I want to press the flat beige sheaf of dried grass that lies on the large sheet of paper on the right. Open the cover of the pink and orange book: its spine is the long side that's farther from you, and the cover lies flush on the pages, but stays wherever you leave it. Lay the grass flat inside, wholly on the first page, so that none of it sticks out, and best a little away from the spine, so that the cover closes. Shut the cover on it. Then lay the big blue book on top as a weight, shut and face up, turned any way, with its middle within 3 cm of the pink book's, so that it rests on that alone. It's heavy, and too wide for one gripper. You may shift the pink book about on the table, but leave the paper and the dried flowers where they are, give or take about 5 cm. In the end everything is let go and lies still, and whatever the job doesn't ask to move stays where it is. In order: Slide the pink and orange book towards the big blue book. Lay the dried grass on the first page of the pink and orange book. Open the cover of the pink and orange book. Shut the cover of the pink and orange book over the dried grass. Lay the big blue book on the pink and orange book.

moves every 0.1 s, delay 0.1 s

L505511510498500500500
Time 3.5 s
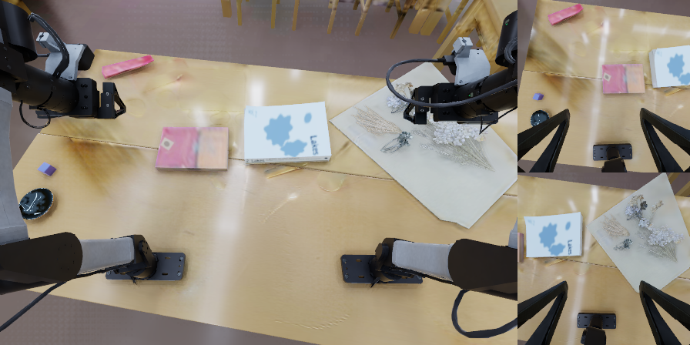C563 R590607339497588547600502502098 L417604342502588548600498498098

L509521519497500500500
L513530528496500500500
L509523524
L508520526499498501500
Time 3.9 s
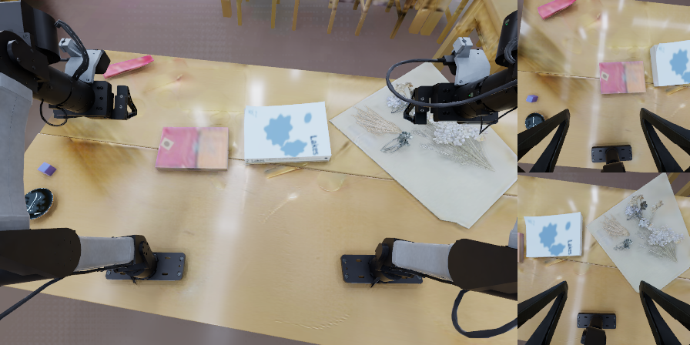C563 R590607339497588547600502502098 L420612346503590543600498496098

L509520528499498501500
L513527532498498501500
L509523525498498500500
L509522524498498500500
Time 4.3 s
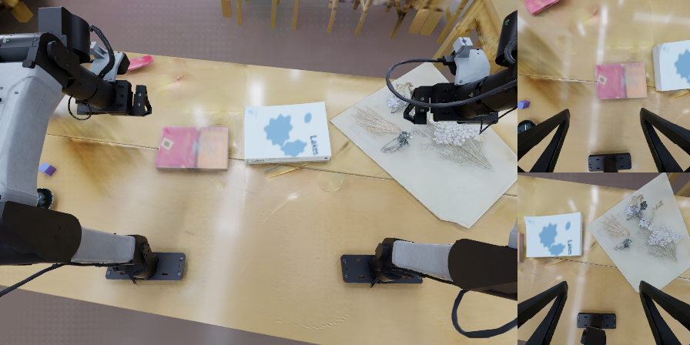C563 R590607339497588547600502502098 L424620354503592540600499496098

L509521526499498500500
L513527531498498500500
L511523524
L510523524498498501500
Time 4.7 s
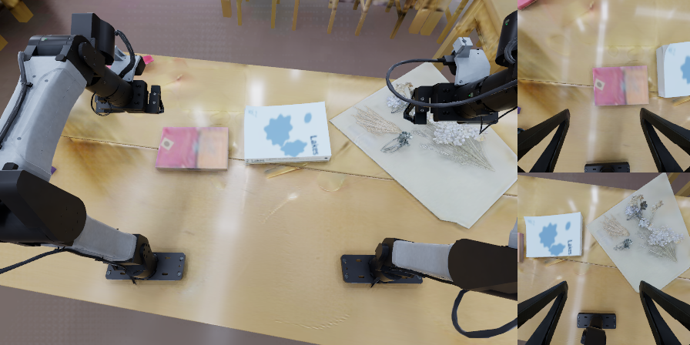C563 R590607339497588547600502502098 L427627362502593537600499497098

L511523525498498501500
L513528530497499501500
L510521525
L510517526499499500500
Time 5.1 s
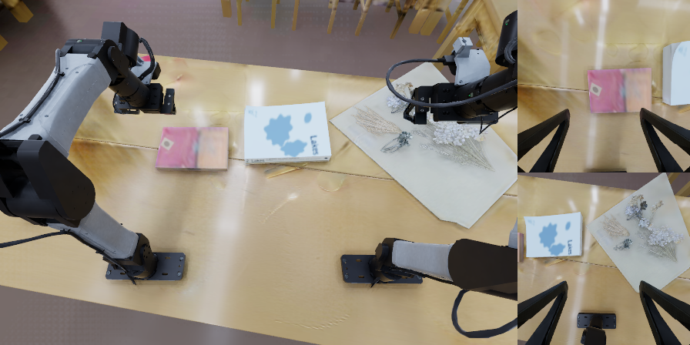C563 R590607339497588547600502502098 L430638368501595531600499497098

L511515529500498500500
L515521534499499500500
L512519525
L512520523498499500500
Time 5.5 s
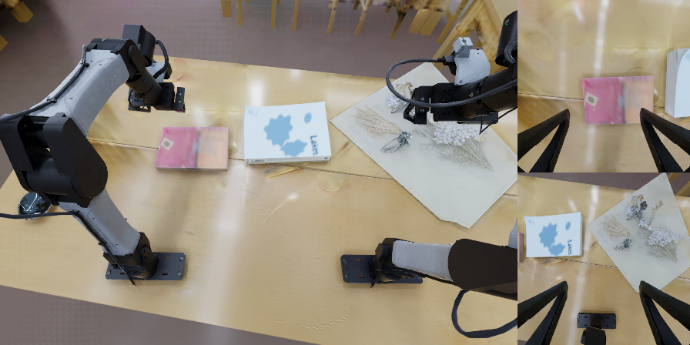C563 R590607339497588547600502502098 L434645376501596528600499498098

L512519525498498501500
L514524531498499501500
L511520522
L510523518497499500500
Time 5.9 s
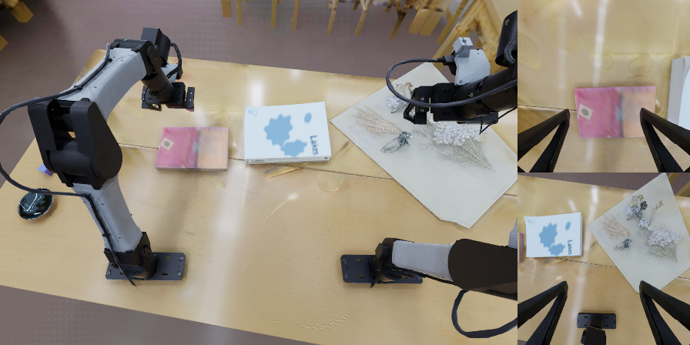C563 R590607339497588547600502502098 L437653384501597525600500498098

L508521517497499500500
L510523520497499500500
L509520514497499501500
L507518509497499501500
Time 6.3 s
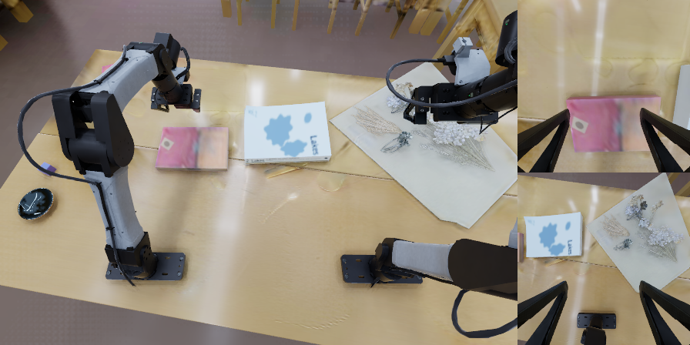C563 R590607339497588547600502502098 L440661389501598521600500498098

L506513508498499500500
L505512508498499500500
L505513507
L505512505
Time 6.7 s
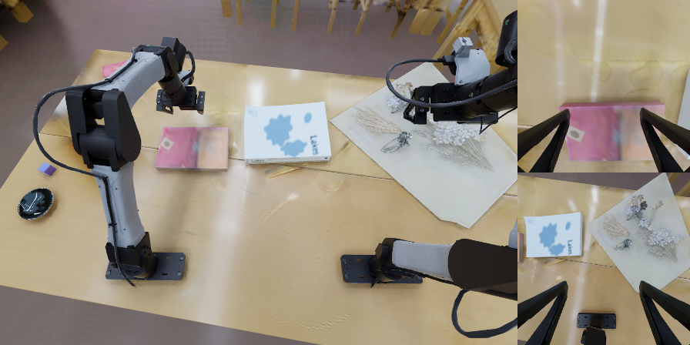C563 R590607339497588547600502502098 L441665392500598519600500499098

L505510505498500500500
L505509506
L505509505498500500500
L505510503
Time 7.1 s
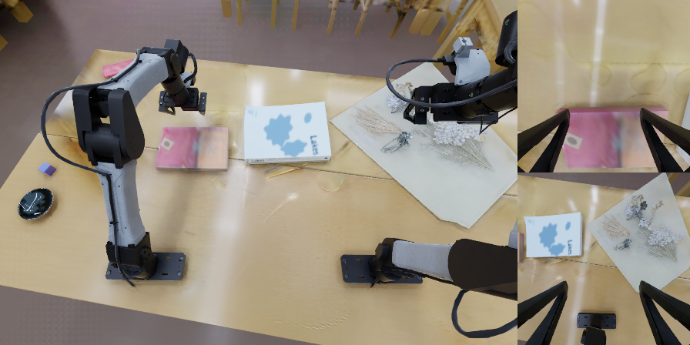C563 R590607339497588547600502502098 L441668393500598518600500499098

L505508502
L504505500
L504503500
L504502500
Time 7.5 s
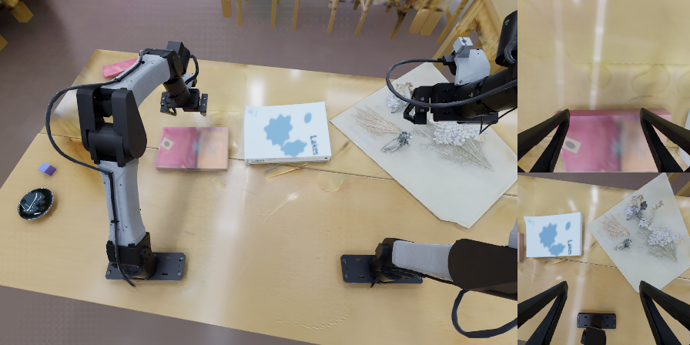C563 R590607339497588547600502502098 L442670394500598517600500499098

L503502500
L503502500
L504502500
L504502500
L503502500
L503502500
L503502500
L503502500
L503502500
L503502500
L503502499
L503502498
L501502498
L500501498
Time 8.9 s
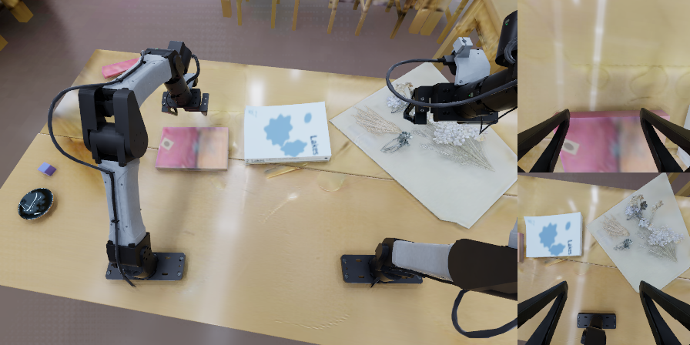C563 R590607339497588547600502502098 L442670394500598518600500499098

L500501498
L500501497
L500501497
L500501497
L500501497
L500501497
L500501498
hold
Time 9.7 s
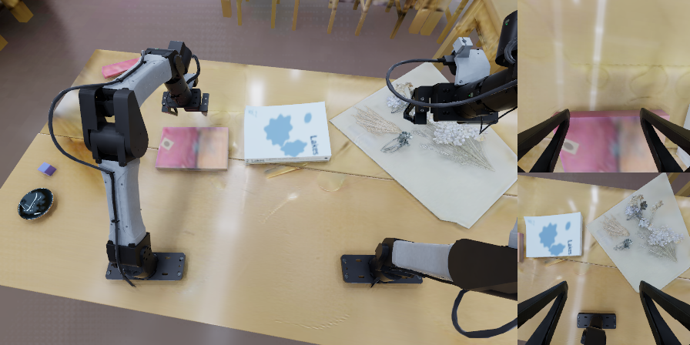C563 R590607339497588547600502502098 L442670394500599517600500499098

hold
hold
hold
L500511499496500500500
L499522499493500500500
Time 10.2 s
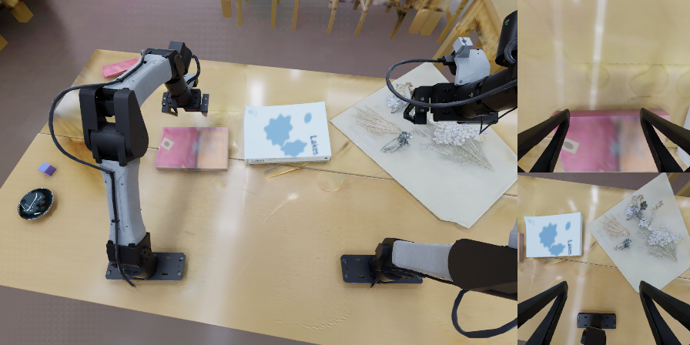C563 R590607339497588547600502502098 L442670394500599516600500499098

L499529496490500500500
L498531491488500500500
L498521484488500500500
L499512480489500500500
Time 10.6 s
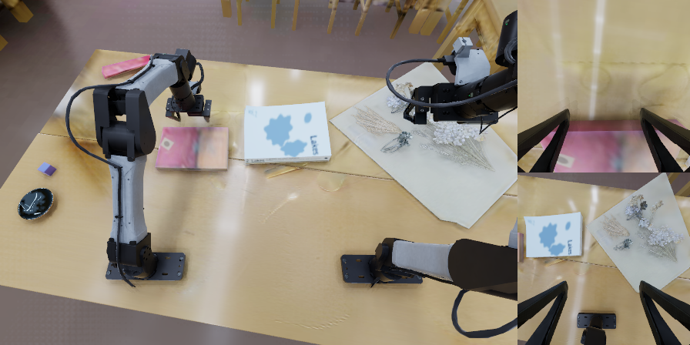C563 R590607339497588547600502502098 L442679394499600508600501499098

L500504473490500499500
L502502468490500499500
L504502458491500499500
L506496449492500499500
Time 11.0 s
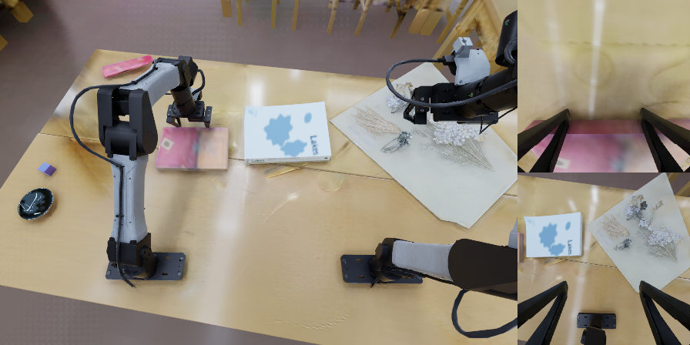C563 R590607339497588547600502502098 L442683390499600502600501500098

L509497437489499500500
L510498435489499500500
L510498438491498499500
L509497439492498499500
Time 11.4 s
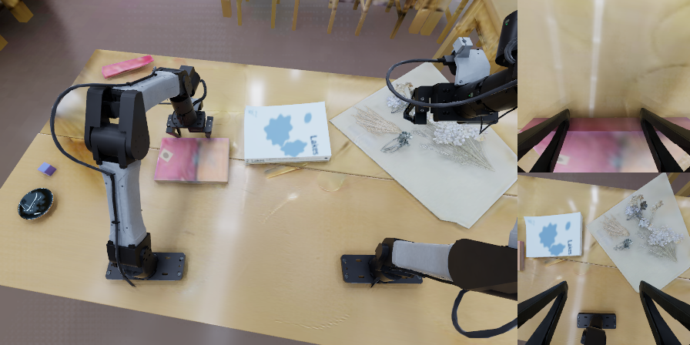C563 R590607339497588547600502502098 L445682377499600499600501500098

L508497440492498499500
L508497442493498499500
L508498442494497499500
L508498441494497499500
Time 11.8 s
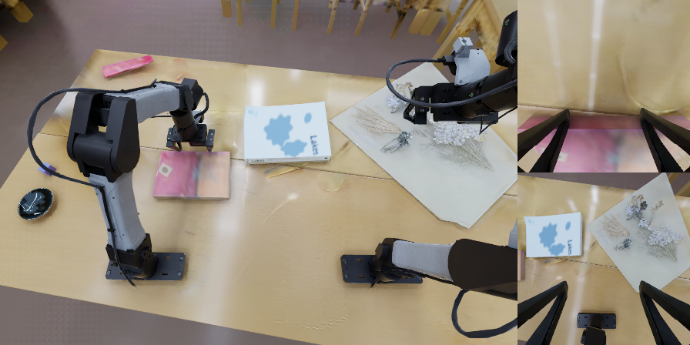C563 R590607339497588547600502502098 L447682363499600497600502501098

L507499444493497499500
L506499447493497500500
L503498464494497499500
L500496478495497499500
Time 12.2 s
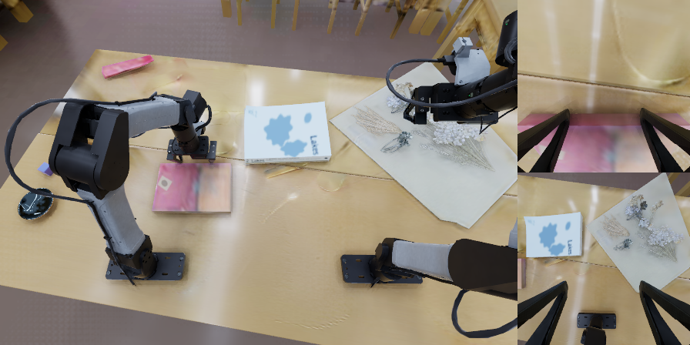C563 R590607339497588547600502502098 L450681352499600499600501502098

L497491492497500499500
L496485500499502500500
L493476500499509500500
L490471500500516499500
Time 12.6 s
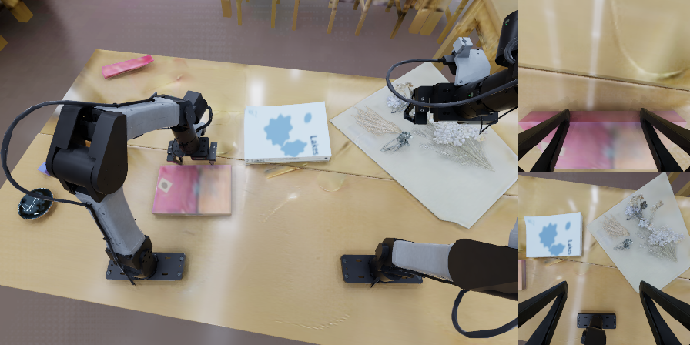C563 R590607339497588547600502502098 L450679352499600498600501501098

L484476492500522499500
L479481486500526500500
L477486481500528500500
L476492477499530500500
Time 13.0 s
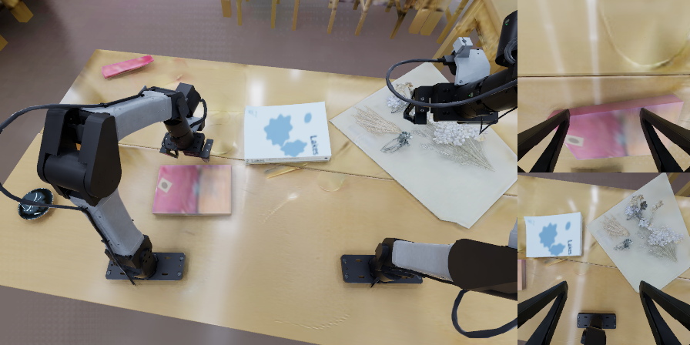C563 R590607339497588547600502502098 L447673352499600499598501483098

L475495476499530500500
L476496478500530500500
L477495480500531499500
L478495482501531499500
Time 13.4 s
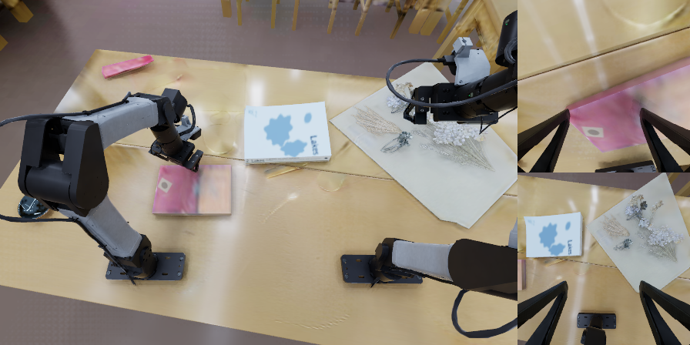C563 R590607339497588547600502502098 L440673345498600497590500457098

L477495482501531499500
L478496481502531499500
L478496482502531499500
L479497482502531499500
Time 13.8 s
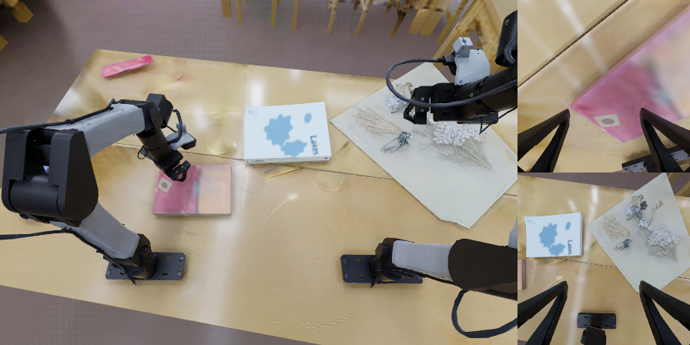C563 R590607339497588547600502502098 L432672340498600496576499435098

L479497483502531499500
L479498483502532499500
L479497483502532499500
L480498483502531499500
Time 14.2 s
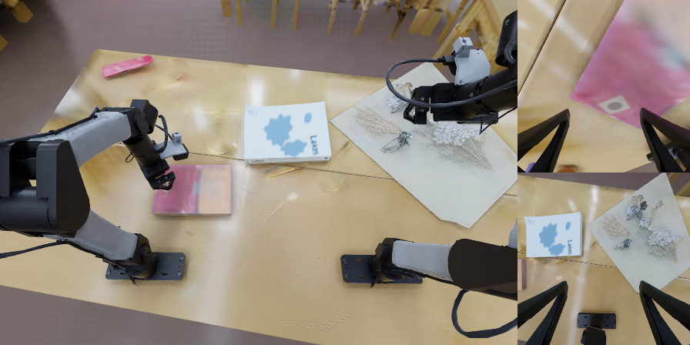C563 R590607339497588547600502502098 L426672335498600497555498417098

L486498487502524499500
L489500488501522499500
L490501489501521500500
L489502488501520500500
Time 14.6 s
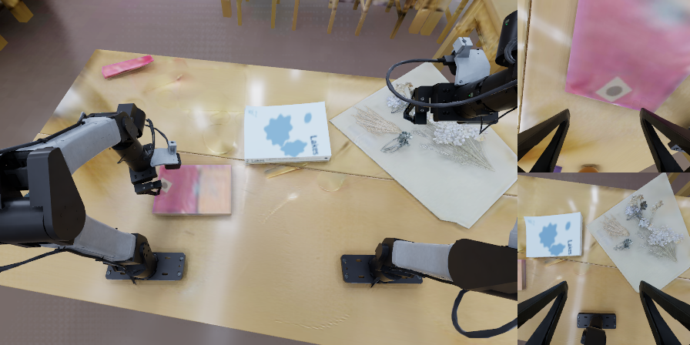C563 R590607339497588547600502502098 L421672332498600497535498406098

L492501490501515500500
L494502492502513499500
L495503492502512499500
L494505491502513499500
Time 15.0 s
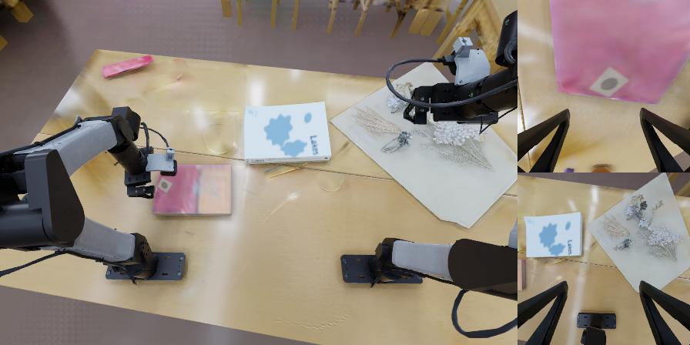C563 R590607339497588547600502502098 L418673330498600497521498402098

L494505492501513499500
L495505493502513499500
L497503494502509499500
L499502494501506499500
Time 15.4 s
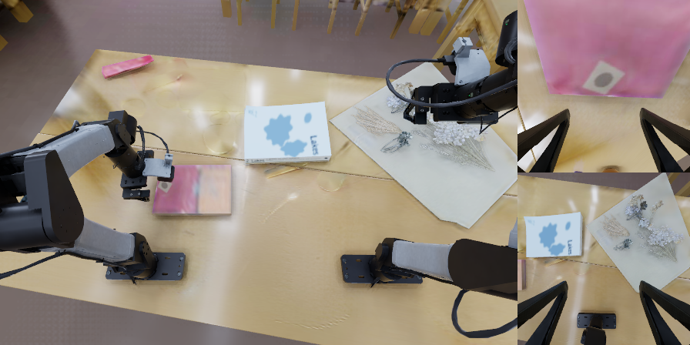C563 R590607339497588547600502502098 L416675329498600497511498401098

L500499496501503499500
L500499496
L500499496
L500499496
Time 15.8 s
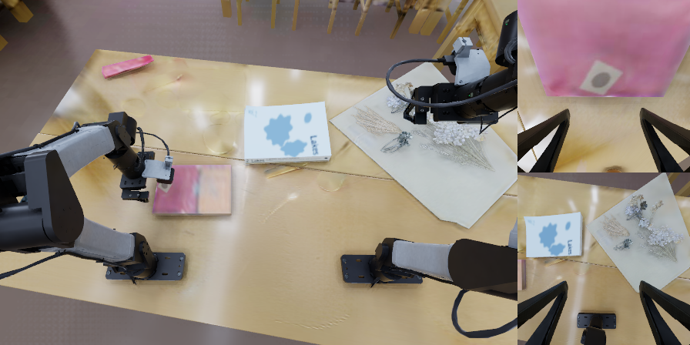C563 R590607339497588547600502502098 L416675328498600498508498400098

L500499496
L500499496
L500499496
L500499496
L501500498
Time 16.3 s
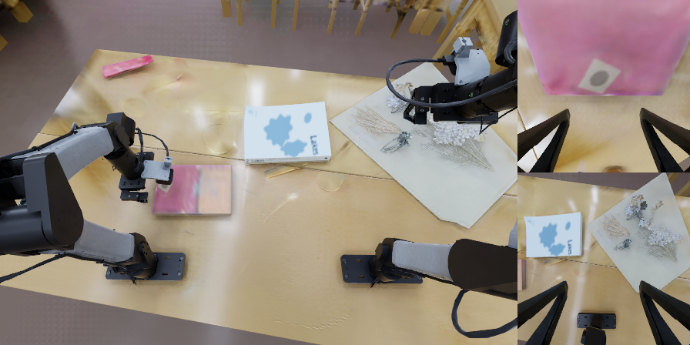C563 R590607339497588547600502502098 L416675328498600498507499400098

L502500498
L502500499
L502501499
L502500499
L502500499
L502501499
L502501499
L502500499
L502500499
L502500499
L502500499
L502501499
L502501499
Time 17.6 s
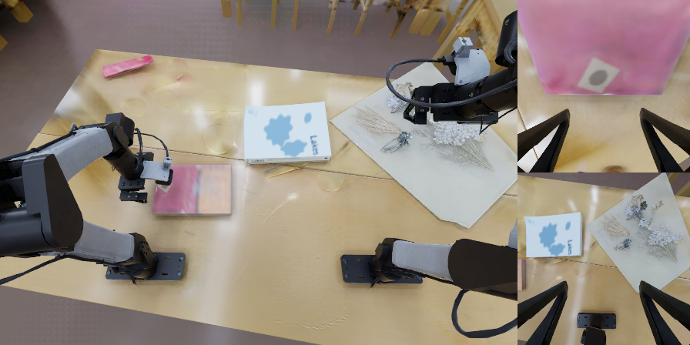C563 R590607339497588547600502502098 L416675328498600499507499400098

hold
hold
L500509500500501500500
L499517501500503500500
L504519502500503499500
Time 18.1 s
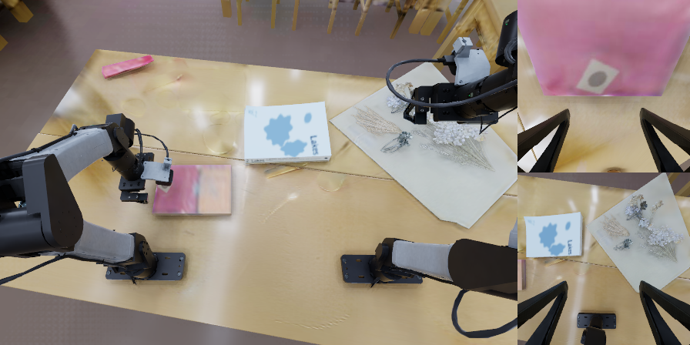C563 R590607339497588547600502502098 L416676327499600499507499400098

L509517503500503497500
L518510508501505497500
L527506510501508496500
L535504513500512497500
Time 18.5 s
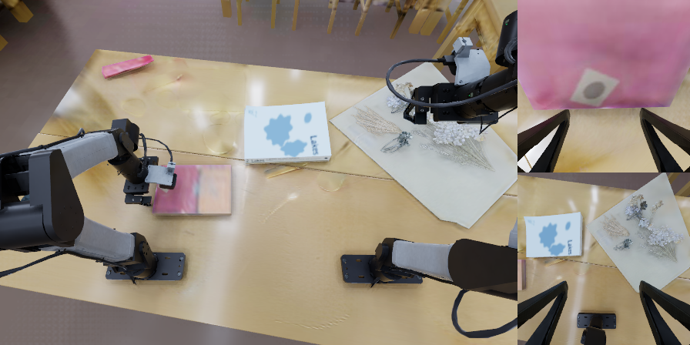C563 R590607339497588547600502502098 L418680328500600499503499400098

L542503514499514497500
R501502503500499500500 L550503512498515496500
R502505505500498500500 L553503508498514496500
R501505506 L541503502498509495500
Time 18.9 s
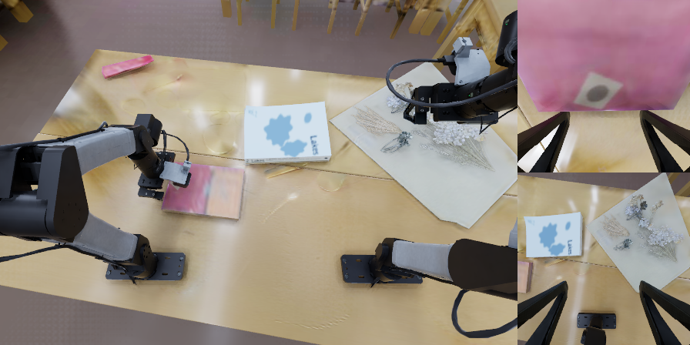C563 R590607339497588547600502502098 L429680332498600501489500401098

R502510512500495501500 L541503497497504495500
R503514517500492501500 L544503493497501495500
R503514517500492501500 L542503493497501495500
R504518523501489501500 L546503492497499494500
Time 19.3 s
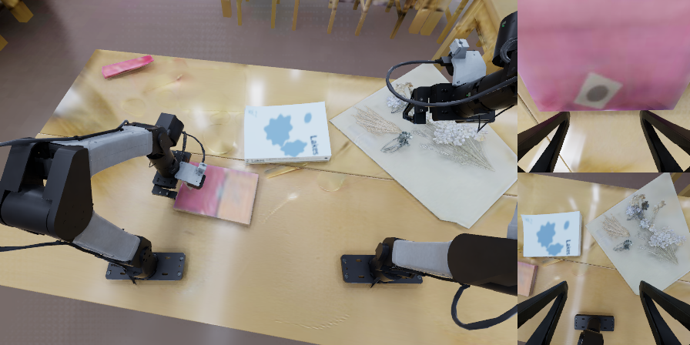C563 R591610342496589545600502504098 L439680332497600502481501402098

R504520528502486502500 L548503492497498494500
R504518525502487502500 L544503493497497495500
R503520529502485502500 L548503493497497494500
R503521531503483502500 L550502493497496494500
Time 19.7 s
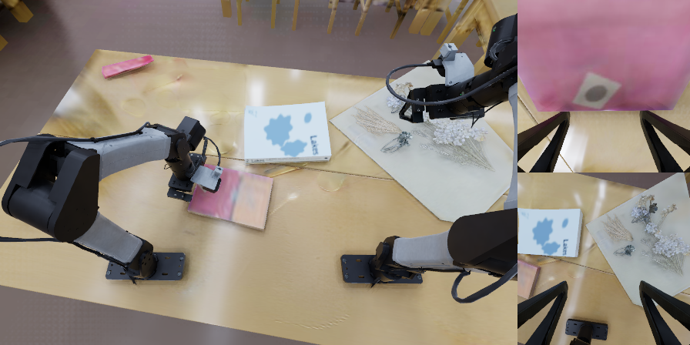C563 R594616348491590543599504513098 L450680330497600502479501402098

R502518527503485502500 L545502494498497494500
R503521528502485502500 L549502493498496494500
R503522530502484502500 L550501493498495494500
R502518526502486502500 L546501495498496494500
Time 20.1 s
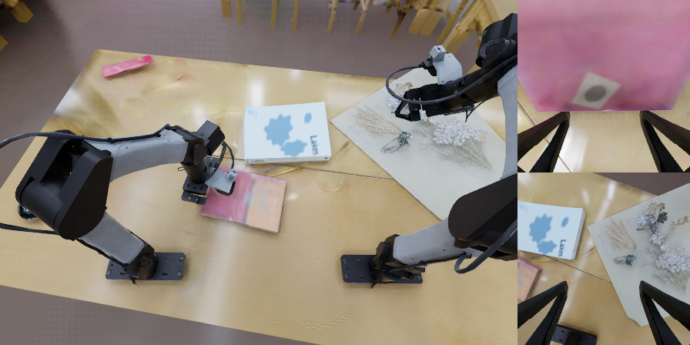C563 R596624356484590541596505526098 L460680328497600501480500402098

R504519529503485502500 L547501492499493494500
R505516532505484502500 L548501489499489494500
R504510528505486502500 L543502491499489494500
R504514529504485503500 L546502491499487493500
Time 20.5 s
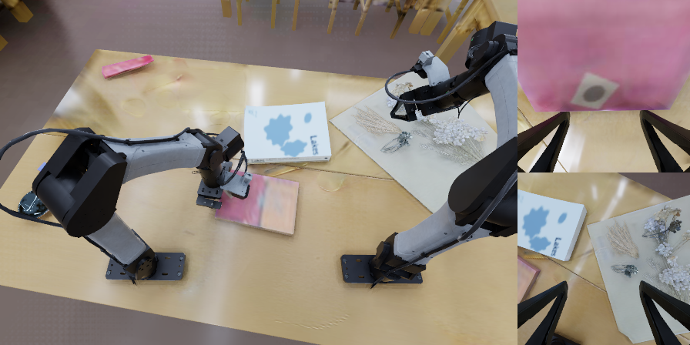C563 R598632364478590537592507537098 L470680324497600500483500401098

R503516530504484503500 L547501491500484493500
R502512526504486503500 L543501494500486493500
R503516527503485503500 L546500495501485492500
R503518528502484503500 L547500496501484492500
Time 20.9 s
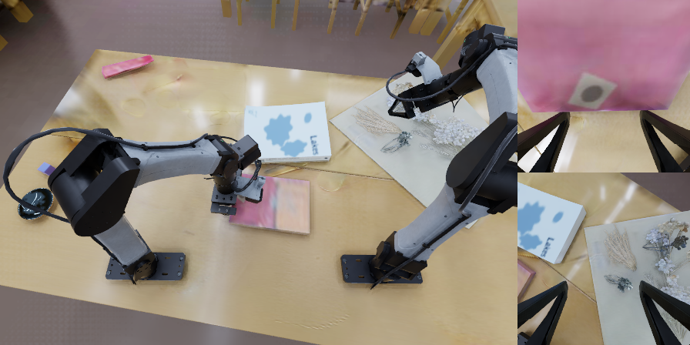C563 R601639373472590535587508549098 L478680320496600499492499400098

R502513524502486503500 L543500498502486492500
R501520521500486504500 L544500501502487492500
R500522520499485504500 L543501504502489492500
R500516517500487504500 L539501506503491493500
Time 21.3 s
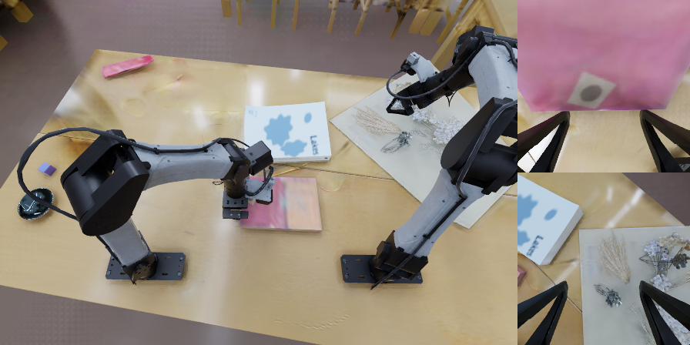C563 R603645382468589533580507559098 L485680316496600498502498400098

R499523516499488505500 L530500507503493493500
R499526514498489505500 L520499507503494494500
R498519511499492505500 L517500508503496494500
R497523509499494505500 L508497507503496496500
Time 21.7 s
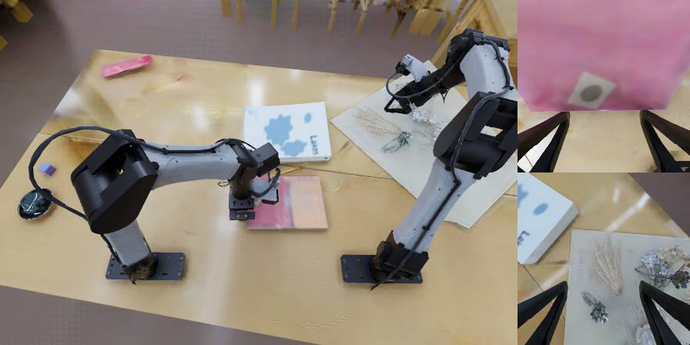C563 R605653389465589530574507567098 L488680316496600498506498400098

R496521507499496504500 L501495506502495497500
R497521509499496504500 L495494505502495498500
R497517508500497504500 L496494503502496498500
R497515507500498504500 L496490503502494499500
